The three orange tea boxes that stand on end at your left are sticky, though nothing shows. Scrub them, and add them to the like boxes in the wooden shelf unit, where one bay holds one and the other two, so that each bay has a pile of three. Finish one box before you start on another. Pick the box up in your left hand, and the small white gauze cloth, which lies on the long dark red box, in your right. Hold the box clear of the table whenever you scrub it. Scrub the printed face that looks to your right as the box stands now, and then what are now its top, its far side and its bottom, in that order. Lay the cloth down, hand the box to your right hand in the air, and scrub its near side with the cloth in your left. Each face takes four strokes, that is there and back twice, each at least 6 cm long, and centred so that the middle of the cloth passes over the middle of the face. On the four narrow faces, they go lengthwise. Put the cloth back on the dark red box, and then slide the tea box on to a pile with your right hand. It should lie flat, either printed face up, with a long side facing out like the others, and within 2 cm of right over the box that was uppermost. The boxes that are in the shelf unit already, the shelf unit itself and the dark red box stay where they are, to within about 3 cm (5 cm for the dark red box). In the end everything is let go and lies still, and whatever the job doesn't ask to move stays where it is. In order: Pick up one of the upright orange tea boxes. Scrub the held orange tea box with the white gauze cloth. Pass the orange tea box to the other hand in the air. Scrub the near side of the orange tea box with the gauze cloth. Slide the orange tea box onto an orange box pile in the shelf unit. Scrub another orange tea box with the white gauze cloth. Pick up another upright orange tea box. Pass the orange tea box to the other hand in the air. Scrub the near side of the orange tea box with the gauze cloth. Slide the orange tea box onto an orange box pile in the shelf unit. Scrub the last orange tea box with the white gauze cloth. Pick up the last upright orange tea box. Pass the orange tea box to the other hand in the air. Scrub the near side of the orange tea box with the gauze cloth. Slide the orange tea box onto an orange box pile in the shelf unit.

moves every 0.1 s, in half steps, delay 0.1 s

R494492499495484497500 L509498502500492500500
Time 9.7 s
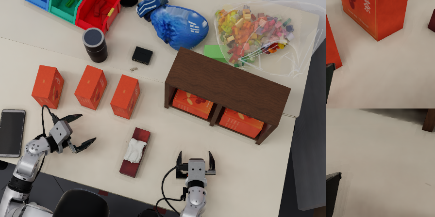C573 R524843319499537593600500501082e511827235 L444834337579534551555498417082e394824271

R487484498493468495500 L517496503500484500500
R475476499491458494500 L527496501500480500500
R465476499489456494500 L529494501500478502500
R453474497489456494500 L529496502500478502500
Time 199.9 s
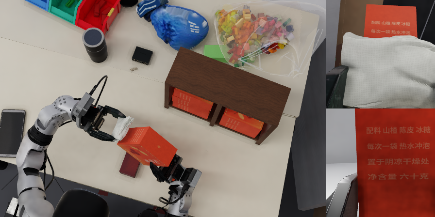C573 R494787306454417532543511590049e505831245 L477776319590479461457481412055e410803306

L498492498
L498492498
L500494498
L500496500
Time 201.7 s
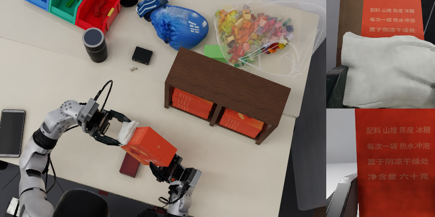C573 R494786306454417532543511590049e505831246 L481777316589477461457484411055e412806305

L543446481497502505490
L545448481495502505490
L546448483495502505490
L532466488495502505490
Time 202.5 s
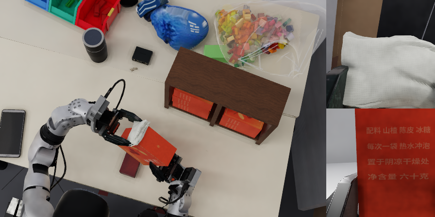C573 R494787306454417532542512590049e505831246 L486769314589476460456482412055e417802308

L469562508
L462570512
L462572512
L460574512
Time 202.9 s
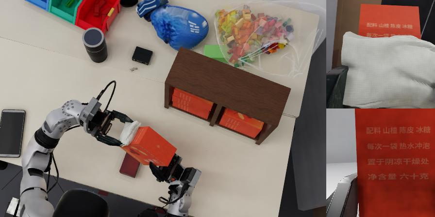C573 R494787306454417532542511590049e505831246 L480778316588476460455482412055e412807305

L473554509
L506508499
L533466490
L530468488
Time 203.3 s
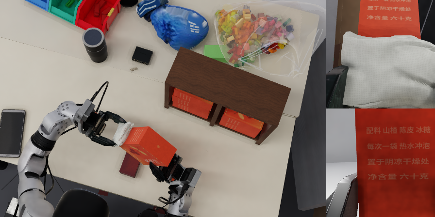C573 R494787306454417532543511590049e505831246 L478781317589477461457484411055e410808304

L533462483495502505490
L538456484495502505490
L543444481
L545446481497504505490
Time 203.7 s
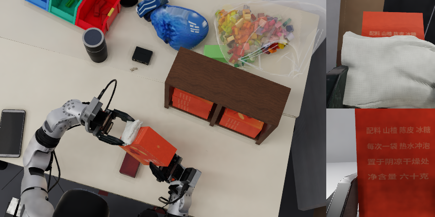C573 R494787306454417532543511590049e505831246 L485771315589477461457485411055e415804307

L546448483495502505490
L532468488495502505490
L502516500495502505490
L473556509497500505490
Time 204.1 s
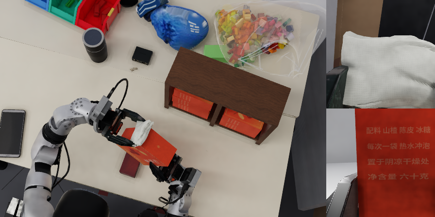C573 R493787306454417532542511590049e505831246 L489764313589477460456483412055e419800309

L475552509
L473556507
L469562508
L462570512
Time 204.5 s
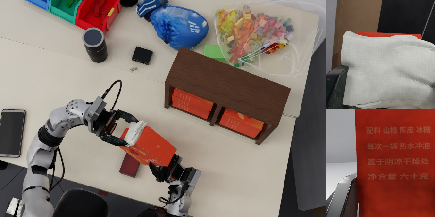C573 R493787306454417532542511590049e505831246 L483773315589476461456482412055e415805306

L461572510
L461574510
L473554507
L476522513
